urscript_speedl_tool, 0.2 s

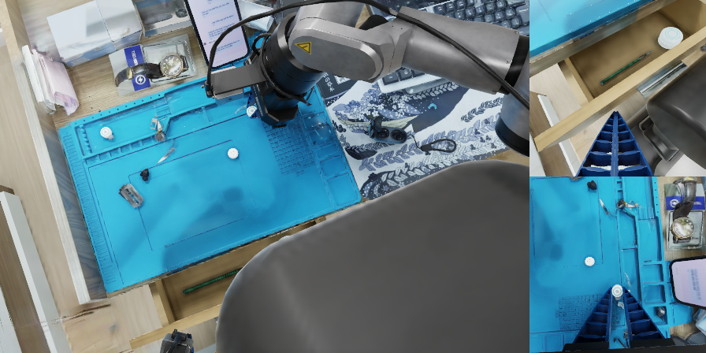R -17 838 271, -35 93 -12, -31 0 95, 16. L -131 925 -111, 14 75 64, 98 0 -22, 0. Camera 884, 0 98 18, 100 0 0

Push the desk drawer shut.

speedl(in_tool([0.002, 0.005, -0.010, 0.00, 0.00, 0.00]), a=5) # right
rq_move(255) # right
speedl(in_tool([-0.003, -0.002, 0.000, 0.01, -0.01, -0.02]), a=5) # left
rq_move(255) # left
